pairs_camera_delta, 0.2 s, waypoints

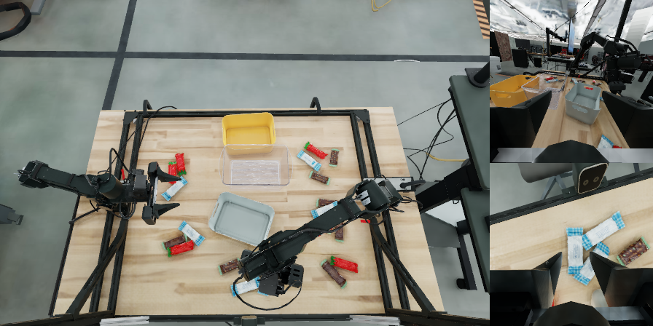R 72 354 913, -7 66 75, -96 -24 12, 43. L -208 88 893, 100 -3 5, 5 87 -49, 80. Camera 1033, -1 -40 -91

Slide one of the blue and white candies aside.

R: position x=-2 y=+9 z=+18 rotation rx=+0.0 ry=-0.4 rz=-1.0 grip=-1 | L: position x=+0 y=+0 z=+0 rotation rx=-0.1 ry=+0.0 rz=-0.1
